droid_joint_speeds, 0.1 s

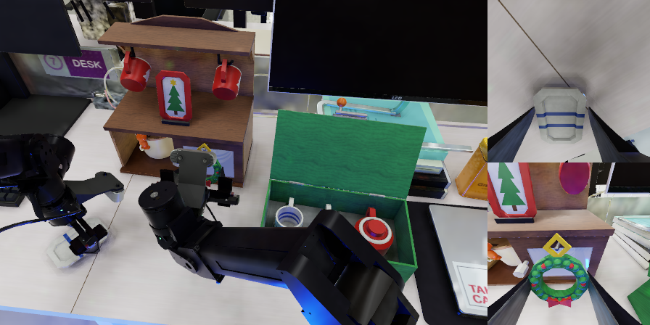R joints 59 143 100 26 60 16, 435 132 94, 99 -4 -16, -4 -100 -2, 71. L joints 11 101 60 -48 3 48, 296 356 19, 5 -5 -100, -59 -81 1, 85. Camera -17 -6 607, 68 8 -72, 12 -99 0

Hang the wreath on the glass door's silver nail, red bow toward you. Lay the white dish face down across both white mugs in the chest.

[-0.05, 0.06, 0.08, 0.01, -0.06, -0.03, 0.31, 0.01, -0.02, -0.02, 0.00, 0.00, 0.01, 0.02]
